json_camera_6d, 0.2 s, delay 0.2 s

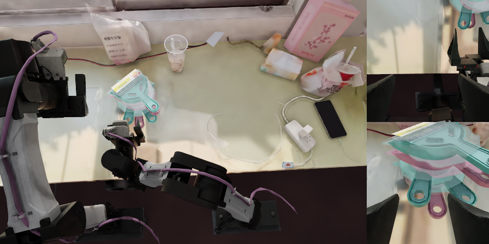R -194 3 836, -7 -90 43, 100 -7 1, 67. L -304 -34 628, -4 -12 99, 100 -2 4, 87. Camera 873, 0 -38 -92
{"right": {"position": [-0.194, 0.003, 0.836], "rotation": [-0.026, -0.428, -0.903, 0.997, -0.072, 0.005], "gripper": 0.067}, "left": {"position": [-0.304, -0.034, 0.628], "rotation": [-0.016, -0.993, -0.119, 0.999, -0.020, 0.035], "gripper": 0.087}}

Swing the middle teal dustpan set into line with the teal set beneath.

{"right": {"position": [-0.202, -0.003, 0.854], "rotation": [0.012, -0.419, -0.908, 0.998, 0.067, -0.018], "gripper": 0.068}, "left": {"position": [-0.303, -0.034, 0.628], "rotation": [-0.016, -0.993, -0.120, 0.999, -0.021, 0.035], "gripper": 0.087}}
